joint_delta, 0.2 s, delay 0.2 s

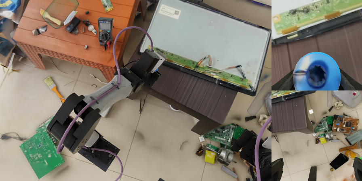R joints -13 74 90 -80 -6 -11, 271 -244 276, 45 0 -89, -1 -100 -1, 90. L joints -6 87 46 -16 -1 1, 361 166 57, 54 -3 -84, -10 -99 -2, 47. Camera 53 29 1021, 21 14 -97, 56 -83 0

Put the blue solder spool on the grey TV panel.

L465558445676509494494
